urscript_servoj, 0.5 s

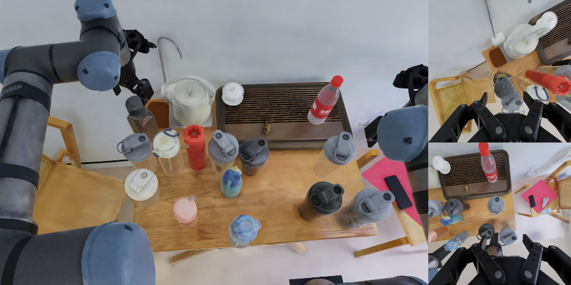R joints -88 -70 -100 -100 90 9, 344 -423 362, 0 1 -100, -14 -99 0, 88. L joints -85 -101 -82 -86 90 32, 584 213 283, -1 0 -100, -46 -89 0, 87. Camera 63 13 997, 45 -3 -89, -7 -100 0
servoj([-1.5425, -1.2205, -1.7460, -1.7501, 1.5765, 0.1645]) # right
rq_move(0) # right
servoj([-1.4876, -1.7715, -1.4387, -1.5069, 1.5722, 0.5570]) # left
rq_move(2) # left

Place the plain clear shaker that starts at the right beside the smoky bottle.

servoj([-1.4169, -1.7204, -1.4624, -1.5321, 1.5723, 0.5847]) # left
rq_move(0) # left
